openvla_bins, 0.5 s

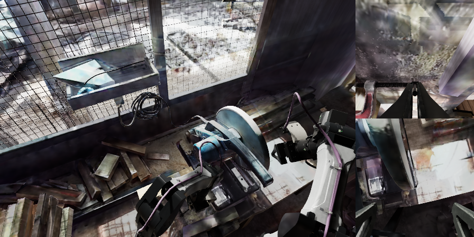R 396 123 685, -9 27 96, 98 -17 14, 90. L 58 390 819, -23 77 60, 42 63 -65, 5. Camera 908, -3 -70 -71

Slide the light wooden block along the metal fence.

83 136 114 129 103 102 255 122 127 123 131 131 125 6
